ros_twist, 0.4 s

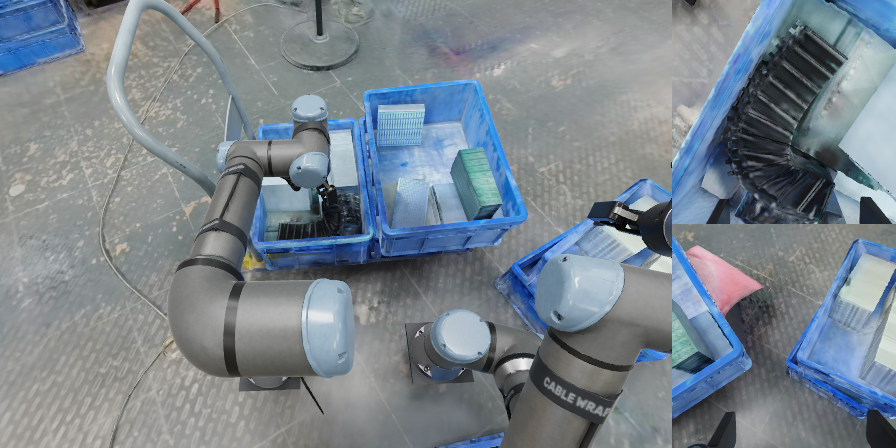R 93 -431 728, 43 -25 -87, -51 -86 0, 88. L 397 83 396, -6 -2 -100, 84 54 -6, 87. Camera -168 46 1261, 48 -1 -88, -4 -100 -1

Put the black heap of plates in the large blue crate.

right_twist: {linear: {x: 0.000, y: 0.000, z: 0.000}, angular: {x: 0.00, y: 0.00, z: 0.00}}
right_gripper: {position: 0.088}
left_twist: {linear: {x: -0.019, y: -0.017, z: -0.001}, angular: {x: 0.01, y: -0.04, z: 0.10}}
left_gripper: {position: 0.087}
